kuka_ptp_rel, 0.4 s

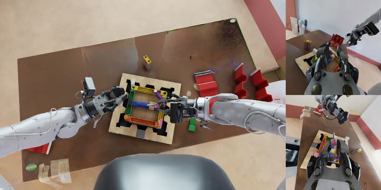R joints 33 -60 -72 -103 -26 -4 -47, 381 -36 217, 9 94 -32, 95 1 30, 18. L joints 8 -36 35 -96 12 -24 50, 419 101 228, 48 -87 10, -82 -41 40, 20. Camera 190 16 1005, 28 1 -96, 4 -100 0

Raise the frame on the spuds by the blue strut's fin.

R: PTP_REL {A1 3.01, A2 4.90, A3 -6.73, A4 -5.90, A5 -0.05, A6 -1.73, A7 3.22}
R: GRIP(0.0)
L: PTP_REL {A1 -1.23, A2 2.08, A3 0.50, A4 -5.69, A5 -11.00, A6 1.81, A7 -7.52}
L: GRIP(20.3)
